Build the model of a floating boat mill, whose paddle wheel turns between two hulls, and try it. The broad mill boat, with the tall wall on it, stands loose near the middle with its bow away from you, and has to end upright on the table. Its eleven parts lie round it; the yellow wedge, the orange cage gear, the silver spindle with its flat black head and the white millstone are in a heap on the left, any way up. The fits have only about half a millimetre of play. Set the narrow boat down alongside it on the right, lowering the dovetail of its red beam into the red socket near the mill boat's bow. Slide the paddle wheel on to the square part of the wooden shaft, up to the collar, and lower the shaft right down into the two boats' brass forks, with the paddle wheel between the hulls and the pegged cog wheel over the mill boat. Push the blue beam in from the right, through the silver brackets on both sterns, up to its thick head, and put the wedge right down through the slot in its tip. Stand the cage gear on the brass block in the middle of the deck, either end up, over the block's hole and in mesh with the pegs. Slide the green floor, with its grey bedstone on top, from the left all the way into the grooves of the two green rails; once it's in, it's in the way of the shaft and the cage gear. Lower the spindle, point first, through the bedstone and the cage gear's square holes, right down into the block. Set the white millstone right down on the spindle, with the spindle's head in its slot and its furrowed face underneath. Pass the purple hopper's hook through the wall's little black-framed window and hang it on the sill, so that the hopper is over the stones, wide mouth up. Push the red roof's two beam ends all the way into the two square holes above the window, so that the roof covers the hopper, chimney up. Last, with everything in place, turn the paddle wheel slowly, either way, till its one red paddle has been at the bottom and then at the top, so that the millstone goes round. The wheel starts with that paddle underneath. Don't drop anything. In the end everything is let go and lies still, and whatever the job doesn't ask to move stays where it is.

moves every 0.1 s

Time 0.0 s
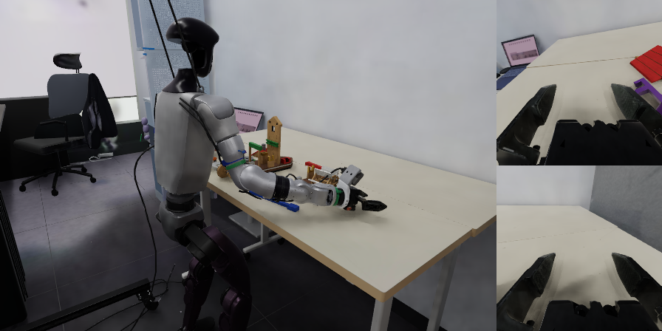C520 R590600452595521521523494403082e502576439 L480598602568525569567519428082e424580528

R499494501497495502500 L490495497501505502500
R498489502493491503500 L481490494502510505500
R496484505489486505500 L473483490504515507500
R496481507488484506500 L471477487504518507500
R495479506487482507500 L472477484503520507500
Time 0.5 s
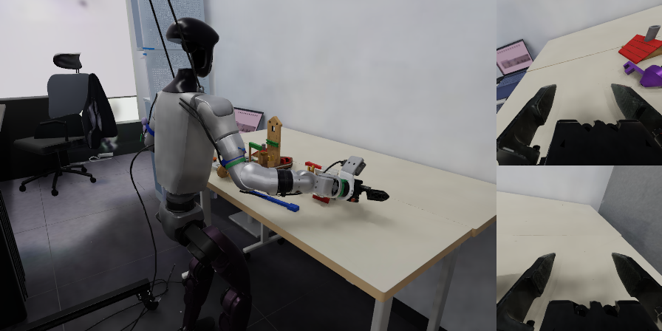C520 R589594453590529533539482410082e503573432 L470594597577531555548527417082e414575529

R494481506488482508500 L474478482502520507500
R494482505488483508461 L476480480502519508500
R494482505488483508461 L477482479501519508500
R494482503487483508476 L479483478500519508500
R494481503487483507494 L480485478499519509500
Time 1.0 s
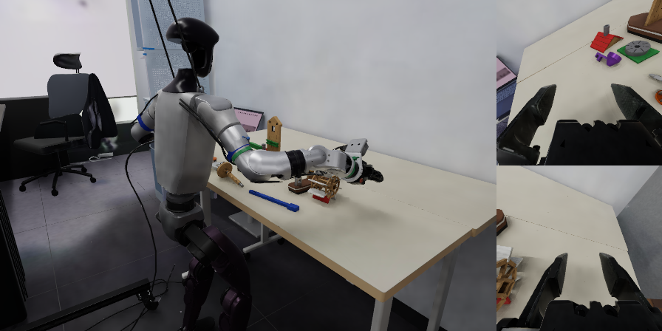C520 R587584455574547549565470430044e508563425 L460588587586543529515532406082e403566529

R494481503487484507500 L482487477498518509500
R495483502487484507500 L484488476498518509500
R494484501487485507500 L486490475497517509500
R494484501487485507500 L487491475497517510500
R493485502486484507500 L489493475496517510500
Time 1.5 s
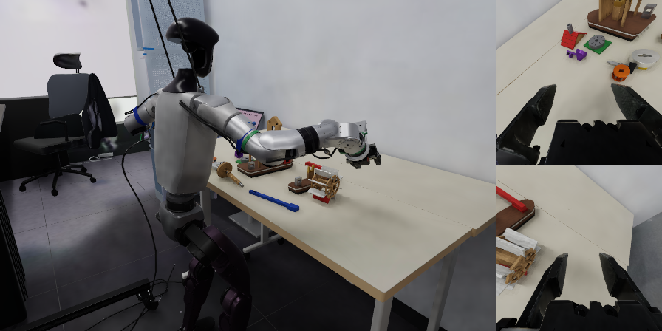C520 R584575458554563556584466458044e515551424 L455586574582557501482526405082e398558530

R494485502486484507500 L491494475495517510500
R492489502486484507500 L494496476494517510500
R491491502486485507500 L496497476493517510500
R490493504485485506500 L503501477492516510500
R489494505485484506500 L508504477491515511500e506477518
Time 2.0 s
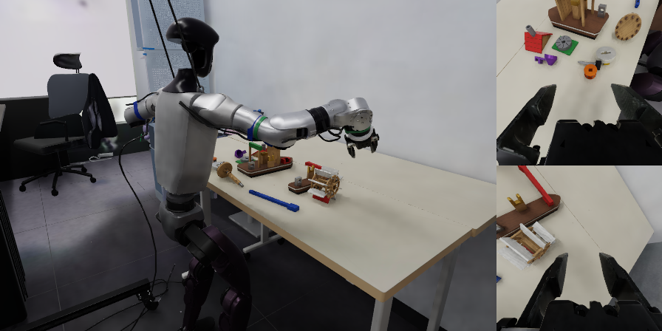C520 R580569462532578553594468490044e521542430 L454585562568569473452513413082e398552534

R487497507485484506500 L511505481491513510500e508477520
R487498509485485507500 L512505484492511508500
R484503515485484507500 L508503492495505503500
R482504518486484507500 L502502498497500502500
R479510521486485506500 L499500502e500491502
